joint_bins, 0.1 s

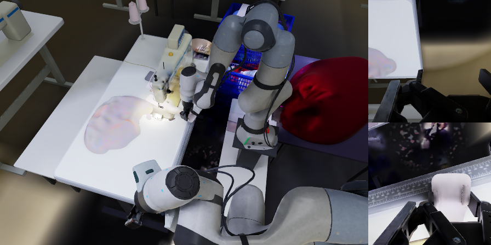R joints -49 5 42 -163 -13 166 22, 350 -300 24, -2 1 -100, 27 96 1, 55. L joints 4 -62 7 -159 1 125 9, 349 335 394, 46 -1 -89, 1 100 0, 88. Camera 136 519 1184, 16 -55 -82, -96 -28 0

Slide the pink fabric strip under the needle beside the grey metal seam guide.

126 129 127 128 128 129 120 116 128 128 128 128 128 128 128 254
